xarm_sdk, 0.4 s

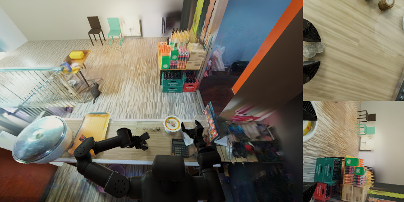R 478 -222 219, 96 14 -25, 15 -99 1, 105. L 335 149 19, 14 -40 -91, -94 -34 1, 35. Camera -42 60 1149, 62 3 -78, 1 -100 -3
right.set_servo_cartesian([477.7, -222.2, 219.3, 177.6, -75.5, 10.9])
right.set_gripper_position(850)
left.set_servo_cartesian([334.8, 148.7, 18.5, 179.7, -25.1, -69.9])
left.set_gripper_position(287)

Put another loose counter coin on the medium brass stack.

left.set_servo_cartesian([335.6, 148.5, 20.5, 179.9, -25.3, -70.0])
left.set_gripper_position(171)
